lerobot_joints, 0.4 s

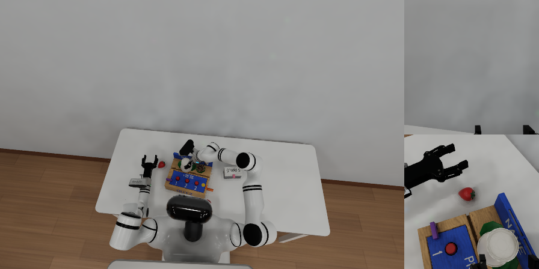R joints 100 88 0 64 124 -32 -184, 420 53 181, 22 35 -91, 85 -52 1, 62. L joints -20 -118 161 14 -83 74 -8, 468 302 125, 100 -1 2, -1 -99 11, 62. Camera -112 -28 1396, 51 1 -86, 4 -100 1
{"right_j1.pos": 99.9, "right_j2.pos": 88.0, "right_j3.pos": -0.2, "right_j4.pos": 64.5, "right_j5.pos": 124.3, "right_j6.pos": -32.1, "right_j7.pos": -183.6, "right_grip.pos": 100, "left_j1.pos": -19.5, "left_j2.pos": -118.0, "left_j3.pos": 161.0, "left_j4.pos": 13.6, "left_j5.pos": -82.9, "left_j6.pos": 73.8, "left_j7.pos": -8.3, "left_grip.pos": 100}

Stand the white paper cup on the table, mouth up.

{"right_j1.pos": 99.3, "right_j2.pos": 94.2, "right_j3.pos": 1.6, "right_j4.pos": 54.9, "right_j5.pos": 125.5, "right_j6.pos": -35.0, "right_j7.pos": -186.7, "right_grip.pos": 100, "left_j1.pos": -19.5, "left_j2.pos": -118.0, "left_j3.pos": 161.0, "left_j4.pos": 13.6, "left_j5.pos": -82.9, "left_j6.pos": 73.8, "left_j7.pos": -8.3, "left_grip.pos": 100}
